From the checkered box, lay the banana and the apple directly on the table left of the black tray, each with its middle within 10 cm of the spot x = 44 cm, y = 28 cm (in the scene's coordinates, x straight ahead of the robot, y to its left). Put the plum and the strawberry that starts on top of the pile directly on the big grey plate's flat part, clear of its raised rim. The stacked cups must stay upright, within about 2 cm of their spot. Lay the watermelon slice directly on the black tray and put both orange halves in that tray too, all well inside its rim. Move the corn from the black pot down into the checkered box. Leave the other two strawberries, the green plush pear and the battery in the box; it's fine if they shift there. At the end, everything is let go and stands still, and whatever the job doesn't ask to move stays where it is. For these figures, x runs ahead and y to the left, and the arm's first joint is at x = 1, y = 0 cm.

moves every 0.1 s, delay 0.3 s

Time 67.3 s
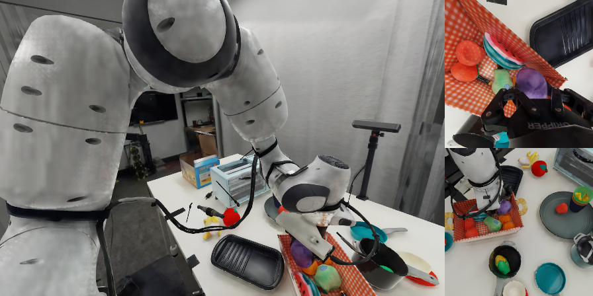C517 R558627359490598515444482581065e486483316

R513468542501515501490
R510483529501510501490
R512490531501508501490
R515494534501508502490
R519496542500509502490
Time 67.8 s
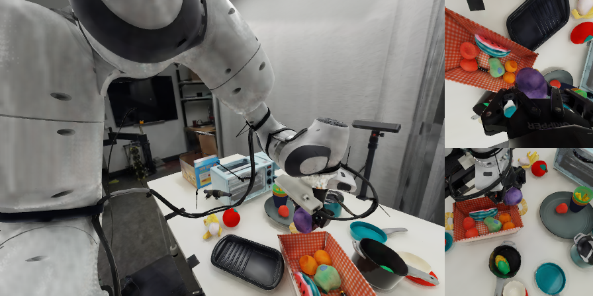C517 R563605372496598519464480591065e478477314

R516497534500507502490
R517500537500506501490
R517502539500507501490
R519502544501507501490
R516502536501505502490
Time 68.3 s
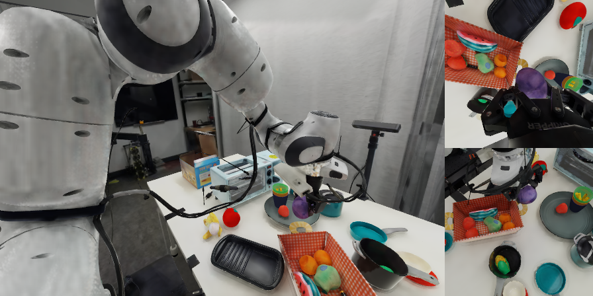C517 R567603382498598520473480594065e480479318

R517504537500506502490
R518506539500507502490
R520506545500508501490
R515506536500505501490
R516509537500506501490
